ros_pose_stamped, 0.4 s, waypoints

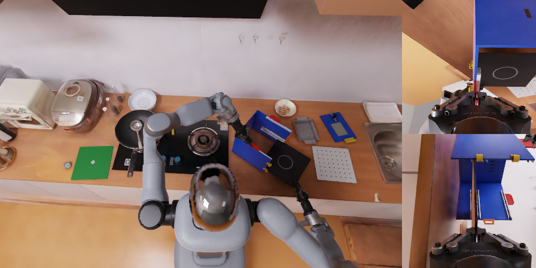R 225 -494 48, 98 22 1, -1 1 100, 4. L 378 -239 209, -50 -58 -64, 76 -65 0, 6. Camera -138 24 1257, 49 1 -87, -2 -100 -2
right_pose: {position: {x: 0.2250, y: -0.4939, z: 0.0482}, orientation: {x: 0.439, y: 0.552, z: 0.552, w: 0.446}}
right_gripper: {position: 0.0041}
left_pose: {position: {x: 0.3785, y: -0.2391, z: 0.2088}, orientation: {x: 0.822, y: 0.380, z: -0.386, w: 0.176}}
left_gripper: {position: 0.0060}

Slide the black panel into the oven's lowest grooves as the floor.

right_pose: {position: {x: 0.2667, y: -0.4432, z: 0.0484}, orientation: {x: 0.440, y: 0.548, z: 0.553, w: 0.447}}
right_gripper: {position: 0.0000}
left_pose: {position: {x: 0.3782, y: -0.2390, z: 0.2087}, orientation: {x: 0.822, y: 0.381, z: -0.386, w: 0.177}}
left_gripper: {position: 0.0000}
